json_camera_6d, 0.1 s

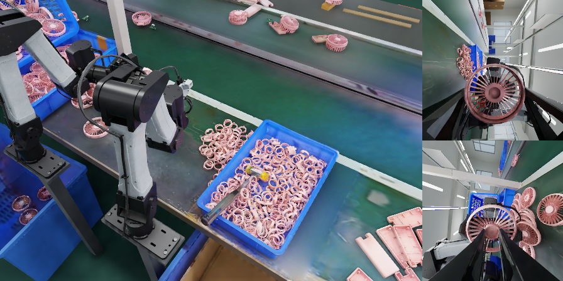R -191 -162 950, -57 -63 53, 12 58 81, 25. L -210 -173 960, 96 21 -18, 1 -67 -74, 97. Camera 775, 0 -66 -75
{"right": {"position": [-0.191, -0.162, 0.950], "rotation": [0.817, -0.519, 0.252, 0.117, 0.577, 0.808], "gripper": 0.025}, "left": {"position": [-0.210, -0.173, 0.960], "rotation": [0.273, -0.709, 0.651, 0.010, -0.674, -0.738], "gripper": 0.097}}

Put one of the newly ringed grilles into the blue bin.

{"right": {"position": [-0.191, -0.162, 0.950], "rotation": [0.817, -0.519, 0.252, 0.117, 0.577, 0.808], "gripper": 0.014}, "left": {"position": [-0.212, -0.175, 0.962], "rotation": [0.263, -0.708, 0.656, 0.013, -0.677, -0.736], "gripper": 0.098}}
